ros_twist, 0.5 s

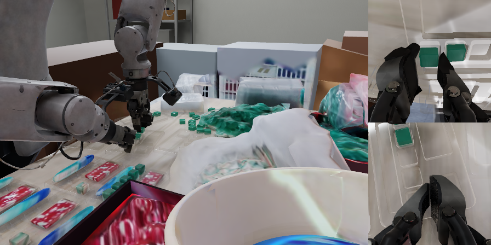R 276 55 31, 12 82 -57, 99 -14 0, 0. L 248 169 29, 0 1 -100, 7 -100 -1, 18. Camera 627 -610 352, -28 90 -34, 96 30 -1

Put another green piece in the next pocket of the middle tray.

right_twist: {linear: {x: 0.000, y: 0.000, z: 0.000}, angular: {x: 0.00, y: 0.00, z: 0.00}}
right_gripper: {position: 0.000}
left_twist: {linear: {x: -0.001, y: 0.000, z: -0.006}, angular: {x: 0.00, y: 0.00, z: 0.00}}
left_gripper: {position: 0.000}
